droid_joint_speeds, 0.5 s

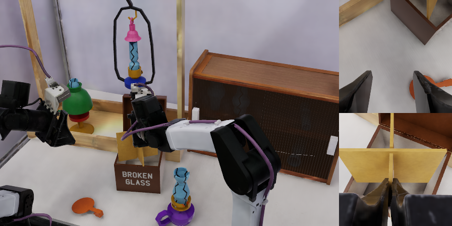R joints 56 93 65 1 18 11, 300 66 191, 72 54 -44, 58 -81 -4, 4. L joints 4 34 42 -43 29 19, 208 249 219, 75 -43 -50, -50 -87 0, 45. Camera -545 -301 884, 79 26 -55, 31 -95 0

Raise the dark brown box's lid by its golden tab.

[-0.03, -0.14, -0.34, 0.49, -0.13, -0.15, 1.00, 0.00, 0.00, 0.00, 0.00, 0.00, 0.00, 0.47]
